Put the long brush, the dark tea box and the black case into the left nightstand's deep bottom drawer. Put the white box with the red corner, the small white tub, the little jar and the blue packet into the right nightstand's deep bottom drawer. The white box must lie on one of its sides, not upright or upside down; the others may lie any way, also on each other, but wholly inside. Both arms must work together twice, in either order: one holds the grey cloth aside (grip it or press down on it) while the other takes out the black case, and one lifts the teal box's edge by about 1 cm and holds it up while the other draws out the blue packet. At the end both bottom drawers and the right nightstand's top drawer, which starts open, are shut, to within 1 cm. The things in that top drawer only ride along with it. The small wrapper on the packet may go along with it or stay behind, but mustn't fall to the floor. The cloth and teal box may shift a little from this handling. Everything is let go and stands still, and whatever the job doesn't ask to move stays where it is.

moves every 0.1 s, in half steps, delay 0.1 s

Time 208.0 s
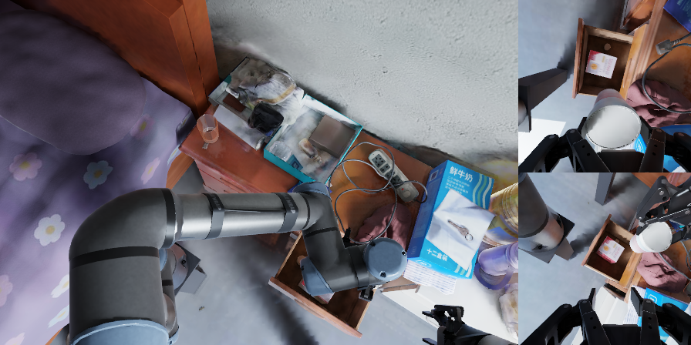C569 R600727239477594524505476597058 L571739269522598501534492594080

L331566409506508472490
L339560421505508475490
L352552434505506478490
L370542446502506482490
L393534460502506484490
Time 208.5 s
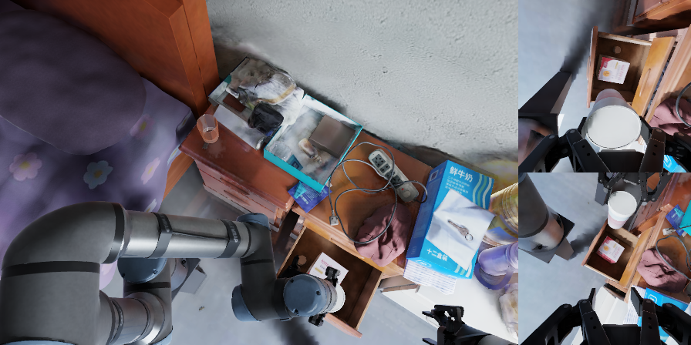C569 R600727239477594524505476597058 L547749255535594502536484592080

L422524472501504490490
L450516482500502493490
L472508490
L485504495
L494502499
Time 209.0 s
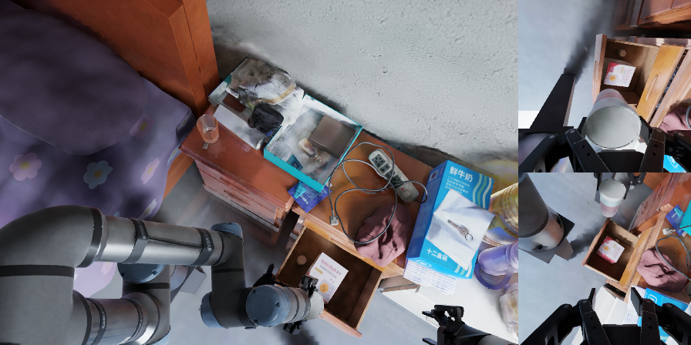C569 R600727239477594524505476597058 L535752251540591502537482591080

hold
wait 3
L506504501
L521510503501500502490
L544520505500502504490
L572534508499502506490
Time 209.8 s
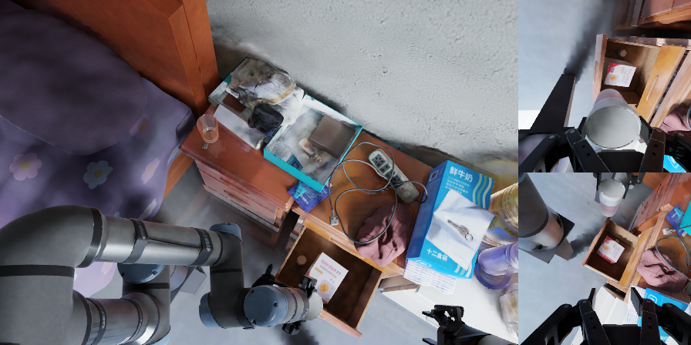C569 R600727239477594524505476597058 L535753251541591502537482591080

L600554514498504508490
L625578517498504511490
L645606521496506512490
L658638524497506514490
L663670528495506515490
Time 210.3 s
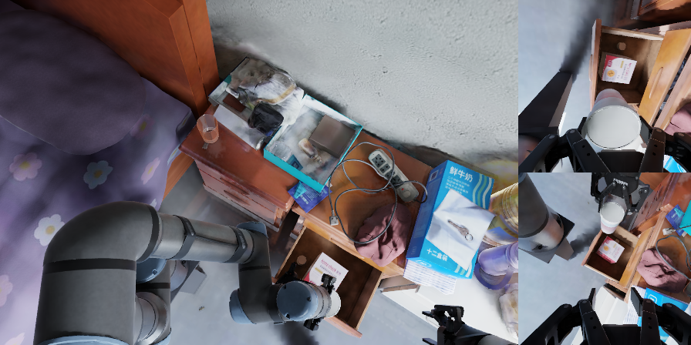C569 R600727239477594524505476597058 L551762253536593500540484590080

L660700530495506515490
L620664523496504512490
L611684524496504512490
L598704522496504512490
L592732524496506512490
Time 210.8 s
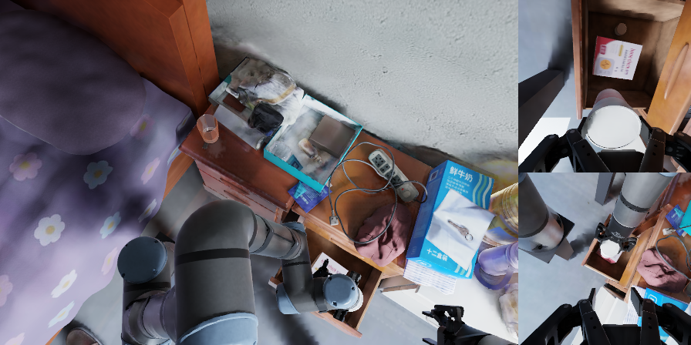C569 R600727239477594524505476597058 L572787257530595497543489590080

L569688518497504509490
L556700516497504509490
L542702513495504510490
L532710513495504510490
L522702512495504510490
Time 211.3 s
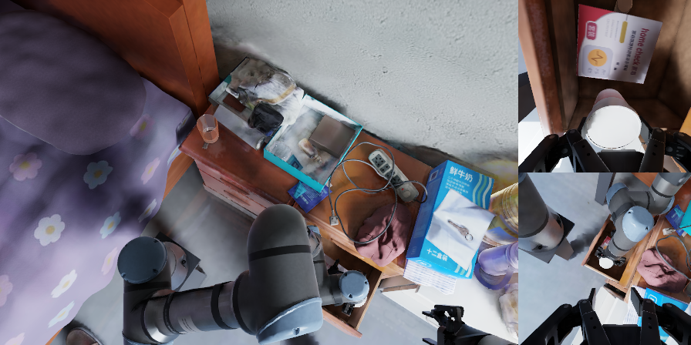C569 R600727239477594524505476597058 L583817259524597495545493589080

L511676510495504508490
L504634507497502507490
L500588504
L499552503
L498528501
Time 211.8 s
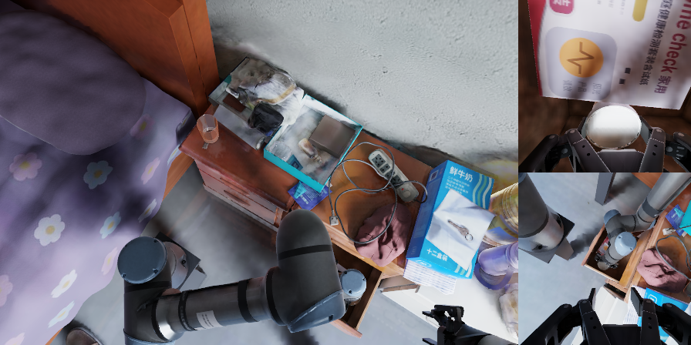C569 R600727239477594524505476597058 L585841261520598492547497588080

L498516501
L498508501
hold
hold
hold
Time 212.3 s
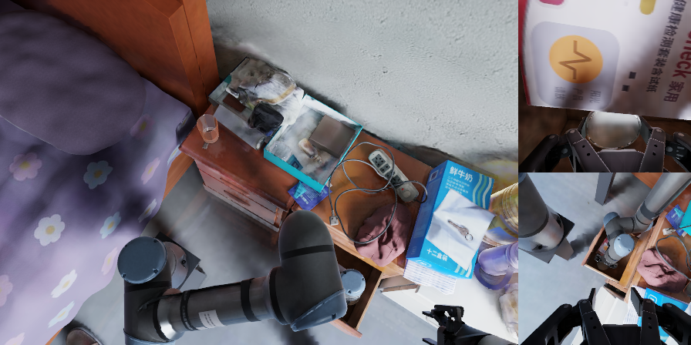C569 R600727239477594524505476597058 L585844261520598492547497588080

hold
L500496500500500500514
L500496500500500500508
L500484500500500500508
L502474499500500500508
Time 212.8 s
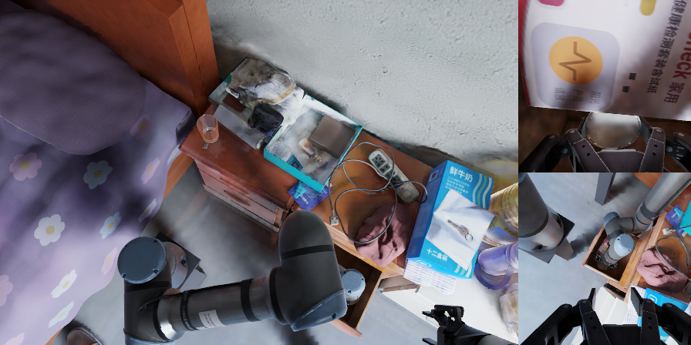C569 R600727239477594524505476597058 L585844261520598492547498588080

L497440499500500500508
L494412499
L483408506508510505500
L472412516514520510500
L459418524521532517500
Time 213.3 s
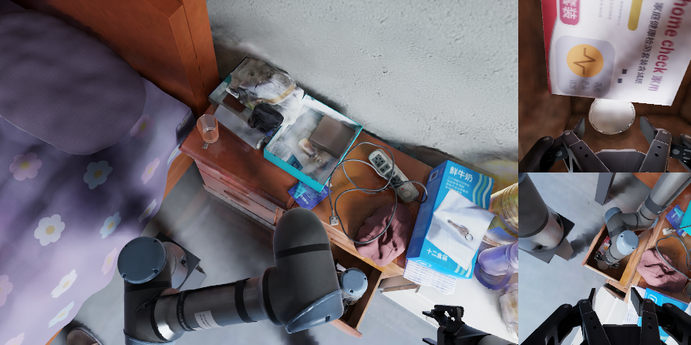C569 R600727239477594524505476597058 L584836261519598493548497588088

L447422529527540523500
L438420533530546528500
L433416536531550530500
L429412537531552533500
L427410538529552534500
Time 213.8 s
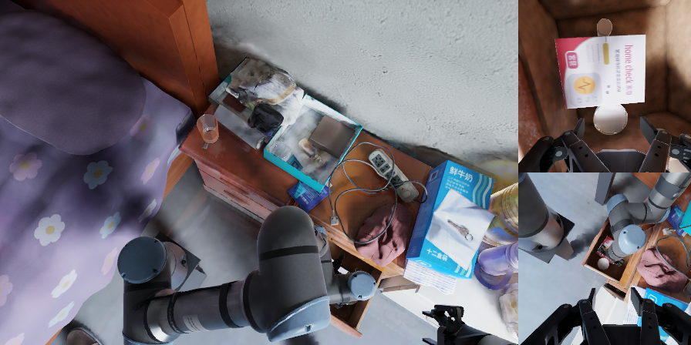C569 R600727239477594524505476597058 L576824266507600504565493576088

L424408537527552535500
L423406536526554536500
L421408537523554535500
L421410537523554535500
L424414537521554536500
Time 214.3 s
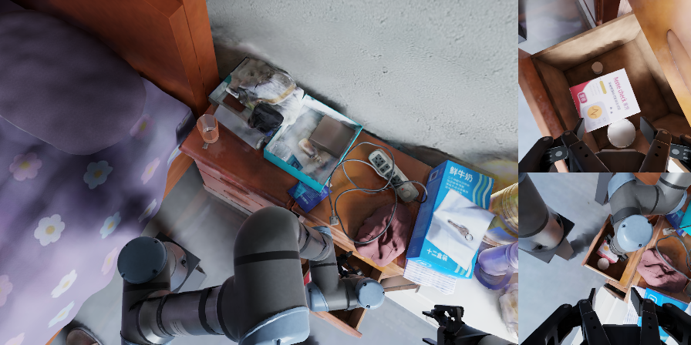C569 R600727239477594524505476597058 L565811271492598518584497554088

L426418536521554536500
L429424537521554536500
L431428537521556536500
L434434538521556536500
L436436537518556536500
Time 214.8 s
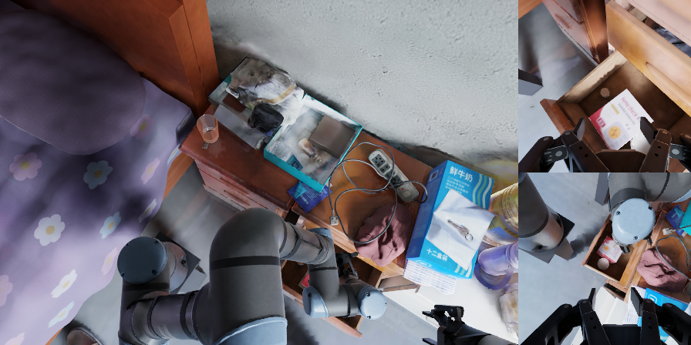C569 R600727239477594524505476597058 L554799277481593533595510529088

L440442536518556536500
L445444536518554536500
L449448535518554539500
L452450536518554539500
L456454535518554539500
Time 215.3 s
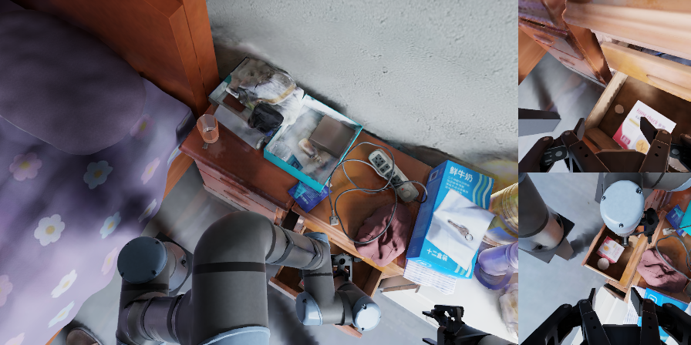C569 R600727239477594524505476597058 L545791283475584548596527502088

L460456533518554539500
L464460533518554539500
L466460532519554540500
L470462531519552540500
L472462530520552542500
